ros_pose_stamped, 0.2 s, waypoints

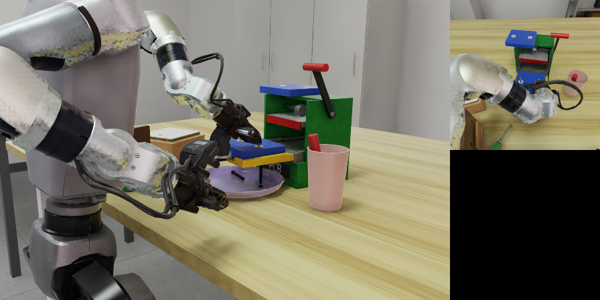R 121 -174 66, 84 24 -50, -27 96 0, 21. L 344 -18 106, 80 1 -60, 0 -100 -1, 6. Camera -265 -676 291, 61 76 -22, 78 -62 0
right_pose: {position: {x: 0.1209, y: -0.1739, z: 0.0660}, orientation: {x: -0.119, y: 0.857, z: 0.068, w: 0.497}}
right_gripper: {position: 0.0207}
left_pose: {position: {x: 0.3436, y: -0.0183, z: 0.1055}, orientation: {x: -0.895, y: 0.001, z: -0.445, w: 0.006}}
left_gripper: {position: 0.0059}

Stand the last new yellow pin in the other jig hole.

right_pose: {position: {x: 0.1209, y: -0.1741, z: 0.0659}, orientation: {x: -0.119, y: 0.857, z: 0.068, w: 0.497}}
right_gripper: {position: 0.0197}
left_pose: {position: {x: 0.3428, y: -0.0178, z: 0.1031}, orientation: {x: -0.896, y: 0.000, z: -0.444, w: 0.009}}
left_gripper: {position: 0.0000}
